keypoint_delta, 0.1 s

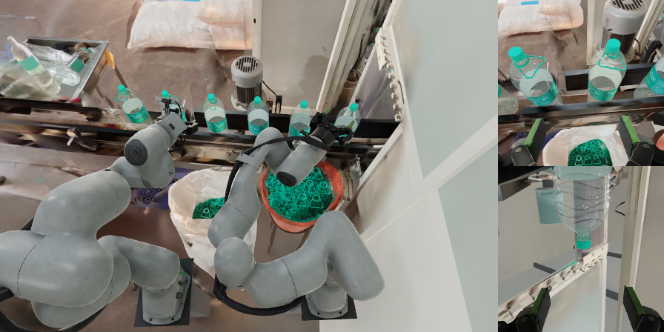R 330 802 676, 65 2 76, -76 0 65, 87. L -258 824 679, 15 58 80, 98 0 -18, 88. Camera 1182, -1 86 50, 100 1 0

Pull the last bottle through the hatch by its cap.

R498497496504507495499505503 L500500500496500501504500499
